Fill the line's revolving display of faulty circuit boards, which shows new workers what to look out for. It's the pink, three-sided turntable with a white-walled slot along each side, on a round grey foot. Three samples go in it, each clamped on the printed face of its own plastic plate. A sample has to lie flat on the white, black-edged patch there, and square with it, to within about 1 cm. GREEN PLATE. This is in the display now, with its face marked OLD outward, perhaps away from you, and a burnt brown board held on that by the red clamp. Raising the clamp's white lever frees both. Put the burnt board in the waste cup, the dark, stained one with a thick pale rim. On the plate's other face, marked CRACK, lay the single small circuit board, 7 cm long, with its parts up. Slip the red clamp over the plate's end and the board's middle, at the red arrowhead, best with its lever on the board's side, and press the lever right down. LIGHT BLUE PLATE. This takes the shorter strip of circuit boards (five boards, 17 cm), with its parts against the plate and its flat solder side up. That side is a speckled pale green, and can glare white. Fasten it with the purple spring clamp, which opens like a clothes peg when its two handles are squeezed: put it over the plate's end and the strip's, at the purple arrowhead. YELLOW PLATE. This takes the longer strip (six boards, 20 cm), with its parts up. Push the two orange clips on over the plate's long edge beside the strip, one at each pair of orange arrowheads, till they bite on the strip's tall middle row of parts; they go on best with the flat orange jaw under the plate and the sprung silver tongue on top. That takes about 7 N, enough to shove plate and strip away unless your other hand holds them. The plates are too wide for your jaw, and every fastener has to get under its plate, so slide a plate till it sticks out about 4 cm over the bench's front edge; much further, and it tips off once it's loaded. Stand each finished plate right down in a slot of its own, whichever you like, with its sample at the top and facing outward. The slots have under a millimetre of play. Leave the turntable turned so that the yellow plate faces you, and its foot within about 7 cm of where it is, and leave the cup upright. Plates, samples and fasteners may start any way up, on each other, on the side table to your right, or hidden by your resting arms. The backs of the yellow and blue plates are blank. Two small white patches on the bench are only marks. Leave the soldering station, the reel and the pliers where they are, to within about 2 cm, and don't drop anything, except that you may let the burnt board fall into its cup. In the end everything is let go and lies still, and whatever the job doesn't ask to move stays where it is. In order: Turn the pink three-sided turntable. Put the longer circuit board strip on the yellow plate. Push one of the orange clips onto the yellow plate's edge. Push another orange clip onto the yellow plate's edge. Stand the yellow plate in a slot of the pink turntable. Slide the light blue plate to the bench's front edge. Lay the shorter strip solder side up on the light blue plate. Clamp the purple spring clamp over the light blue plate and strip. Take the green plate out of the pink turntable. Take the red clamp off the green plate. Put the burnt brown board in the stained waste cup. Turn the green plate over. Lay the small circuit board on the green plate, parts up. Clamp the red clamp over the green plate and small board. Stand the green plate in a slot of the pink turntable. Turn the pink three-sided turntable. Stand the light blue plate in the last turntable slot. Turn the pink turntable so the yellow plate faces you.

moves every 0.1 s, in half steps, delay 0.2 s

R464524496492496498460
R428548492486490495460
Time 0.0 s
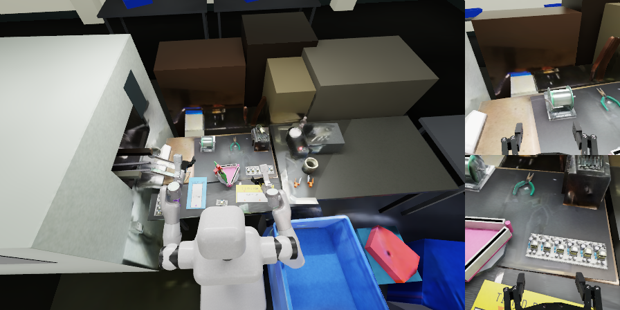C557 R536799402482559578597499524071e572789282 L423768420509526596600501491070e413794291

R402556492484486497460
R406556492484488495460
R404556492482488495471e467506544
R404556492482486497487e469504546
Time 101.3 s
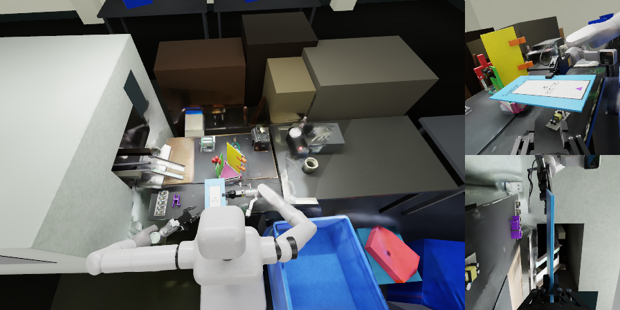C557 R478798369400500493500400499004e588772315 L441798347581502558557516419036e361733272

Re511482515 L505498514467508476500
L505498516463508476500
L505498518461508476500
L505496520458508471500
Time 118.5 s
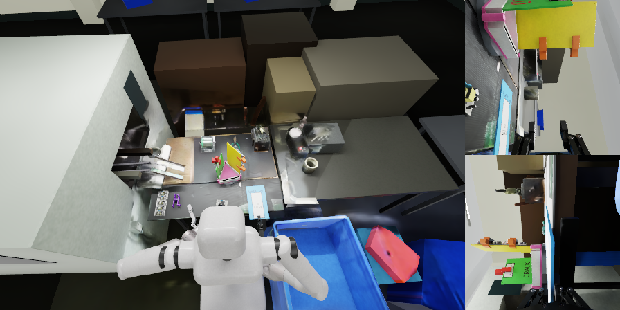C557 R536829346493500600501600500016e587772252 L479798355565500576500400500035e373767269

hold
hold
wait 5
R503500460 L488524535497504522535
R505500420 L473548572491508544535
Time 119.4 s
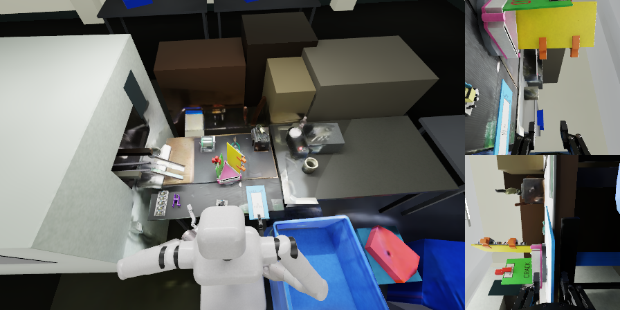C557 R536829346493500600501600500029e587772251 L479798355565500576500400500035e372766270

R504508434 L443534579495508554524
R500510472e484488467 L422520563497508554507
R498502496e482496475 L402506536495510554500
R504502496 L391496519495508552500
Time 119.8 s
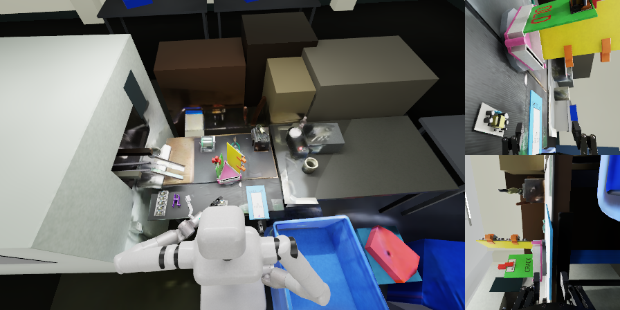C557 R536829337492500600501600500029e587769247 L470807367565528571534406506069e368758274

R500502496 L383488505497508550500
L386488495495508546500
L384488491495506542500
L385488487496506540500
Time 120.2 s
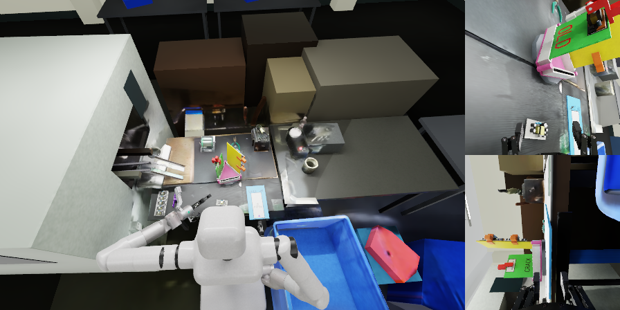C557 R537829336493500600501600500029e585769244 L447807368555552565564424507070e362737274

Re489498487 L385490483496506538500
Re489498485 L385490483498506538500
R504502498 L383496483498506538500
L381500483496504538500
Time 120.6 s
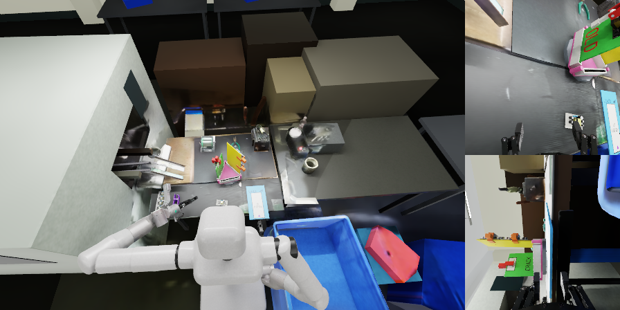C557 R537829336493500600501600500029e584769244 L425805364542567561582443505070e362715271

L381506487496504538500
L382508489498504538500
L382518493498504538500
L386526495496504536500
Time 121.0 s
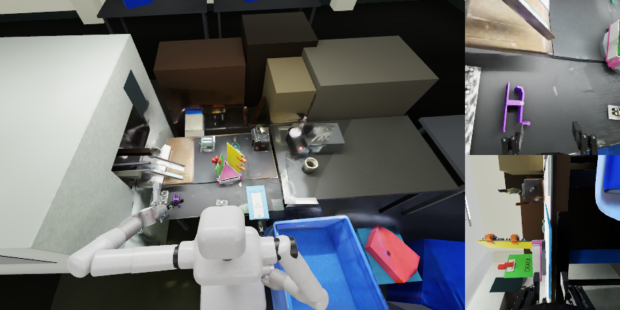C557 R537829336493500600501600500029e584769243 L402805362525577558594467503070e365702269

L402532500496502532500
Re489498489 L416534505498500528500e490528499
Re489498487 L435534508498502524500e486538499
L445532511499502520500
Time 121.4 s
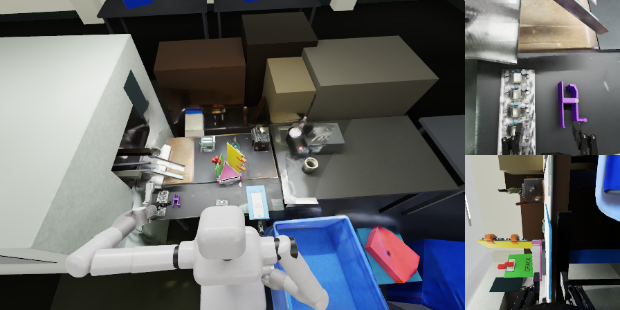C557 R537829336493500600501600500029e583768242 L381811361508582556600491500070e365701269

L469518508501500510500
L492508503
hold
hold
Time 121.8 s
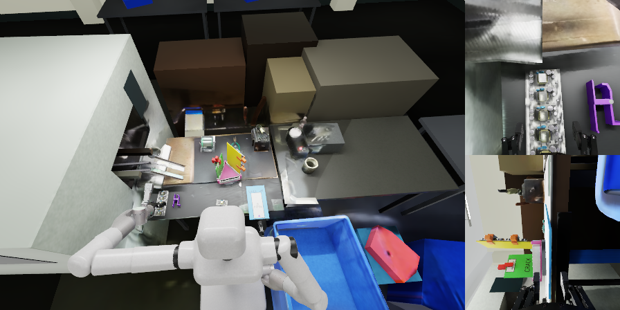C557 R537829336493500600500600500029e582768241 L375815363501583556600499500070e364705270

hold
hold
hold
hold
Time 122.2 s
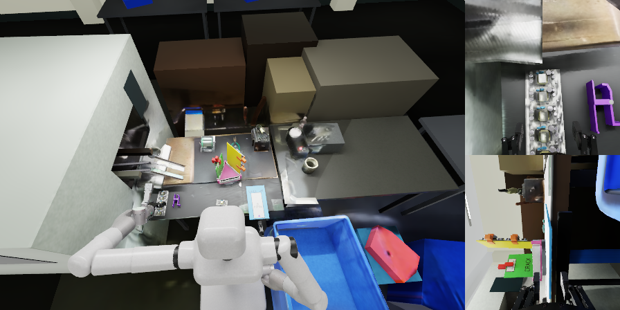C557 R537829336493500600501600500029e582768241 L375815363501583556600499500070e363707270

hold
L498518506
L495532512
L497534514498498500500
L499522510
L501516508
L500516504
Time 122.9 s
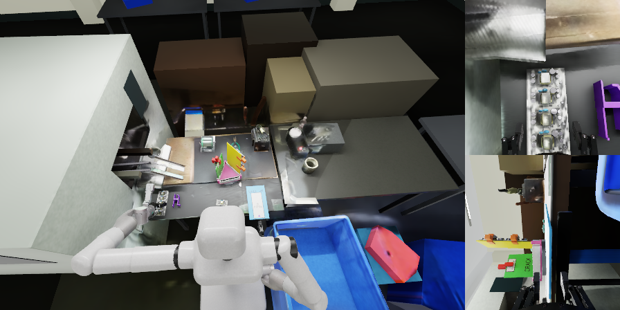C557 R537829336493500600501600500029e582768241 L374821365500583555600500501070e362712271

L500516502
L502514502
L500514502
L500514502
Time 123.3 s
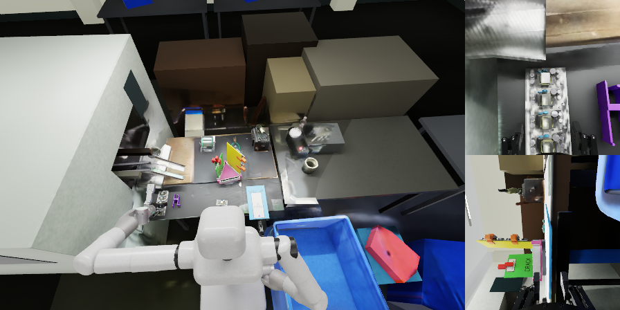C557 R537829336493500600501600500029e582768241 L374824365500583555600500500070e361716272

L500512502
L502506500502500500460
L500502500502500500460
L500500500500500500460
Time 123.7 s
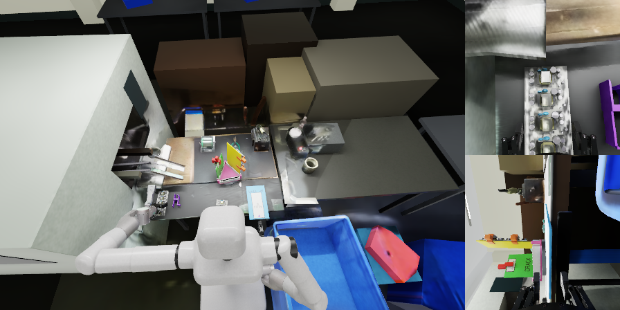C557 R537829336493500600501600500029e582768241 L374826365500583556600500501059e361718272

L500500500500500500460
L500500500500500500460
L500500500500500500460
hold
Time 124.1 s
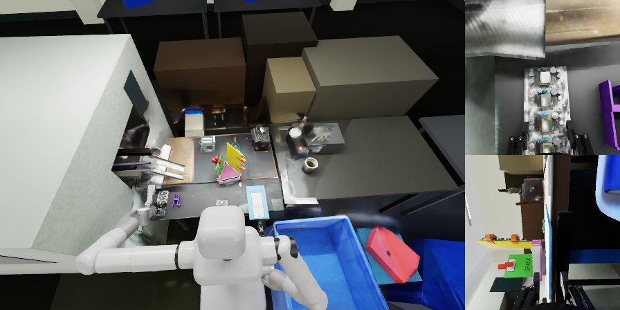C557 R537829336493500600501600500029e583768241 L374826365500583556600500500052e361717272

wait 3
R472464492500478500540 L489482487
R443428484500456500540 L479464477
R432416492500442500530 L472454474
R434422504500440500510 L474452474
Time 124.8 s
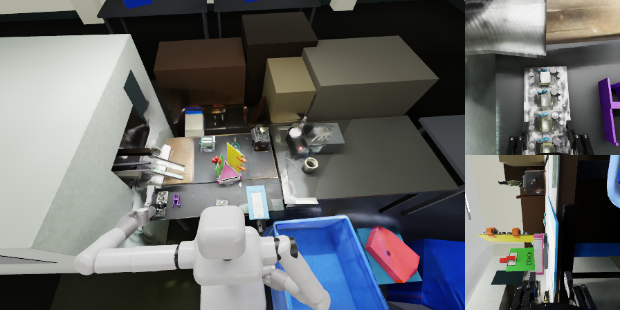C557 R531822335479500598501600500060e589764245 L372824363500583556600499501052e362713271

R436430522502440500500 L523444477499500484490
R434438536502440502500 L571436482500500466490
R433438548502440500500e549472583 L595436486501502460490
R432436556504440498500e535484578 L595440484501502460490e514476465
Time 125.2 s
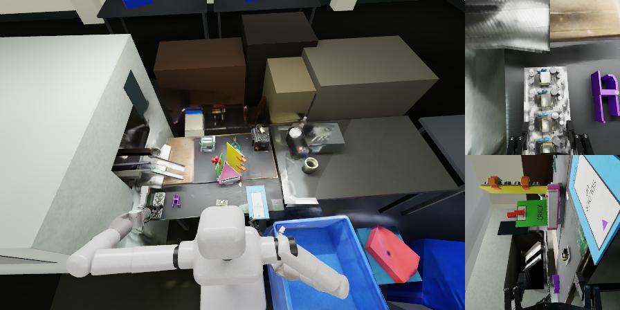C557 R517810338441502580499600497069e605754258 L377814358511583555599487501052e365701268

R430432556506442498500 L601446482499502458490e510490463
R430432558506444500500 L603448486501500458490
R443438551508456501500 L605454487501502458490
R455446545510466501500 L609462483501502456490
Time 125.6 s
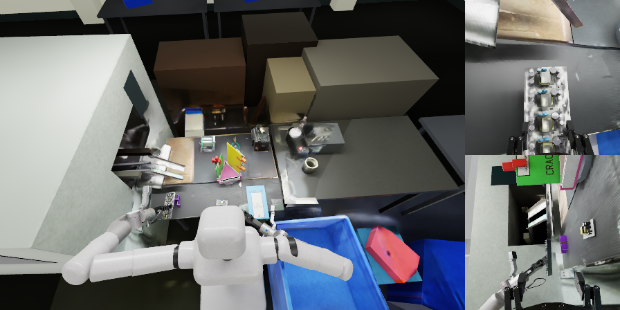C557 R502799346413502548500600496069e610753272 L398803354535576554591458501052e367697263

R474468526506482500500 L611470485501502456490e491526489
R491484515504496502500 L615476485501502454490e484540495
R498496502 L621478490501502454490
L619480491501502454490
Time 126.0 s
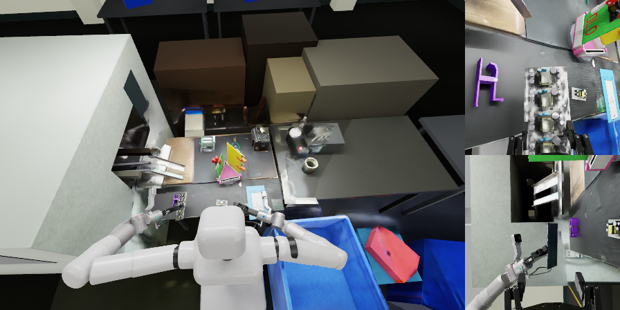C557 R497793352406500535501600500069e609757279 L420798350558562553573432500052e366701262

L621484492501502454490
L619490491499502454490
L623490494499504454490
L622490498499504454490
